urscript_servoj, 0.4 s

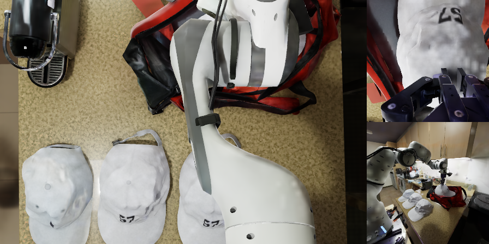R joints -23 37 20 -78 -14 112 -108, 712 -108 229, -1 -1 -100, -96 -29 1, 17. Camera 510 9 1155, 3 0 -100, -2 -100 0
servoj([-0.3962, 0.6428, 0.3423, -1.3579, -0.2393, 1.9528, -1.8841])
rq_move(206)

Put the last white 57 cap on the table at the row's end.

servoj([-0.3830, 0.5775, 0.3578, -1.1807, -0.1964, 1.7184, -1.9225])
rq_move(255)
